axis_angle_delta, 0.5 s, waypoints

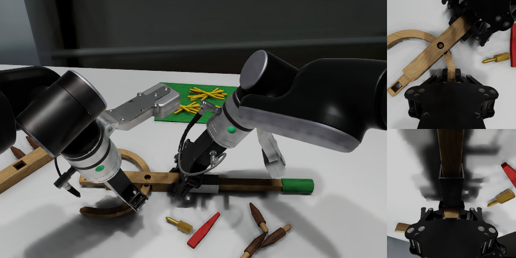R 525 24 18, 1 50 -87, -100 3 0, 24. L 481 92 23, 23 -24 -94, -70 -71 1, 12. Camera 89 35 577, 71 -6 -71, -3 -100 5

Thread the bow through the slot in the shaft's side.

right position: 0.1 -0.1 0.0; rotation: -0.23 -0.70 -0.68 0.1; gripper: 0.0
left position: 0.8 -0.7 -0.1; rotation: 0.05 -0.05 1.00 7.6; gripper: 0.0
